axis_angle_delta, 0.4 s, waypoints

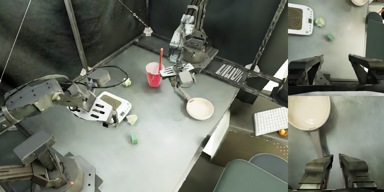R -77 -139 85, -12 2 -99, 57 82 -5, 10. L -60 281 241, -15 -48 -86, -96 -13 24, 54. Camera -383 514 751, 42 -55 -72, -79 -61 0

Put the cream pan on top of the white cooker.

right position: -3.5 -1.8 -0.4; rotation: 0.41 0.14 0.90 8.6; gripper: 5.4
left position: -0.1 0.0 0.0; rotation: -0.69 0.69 0.23 0.3
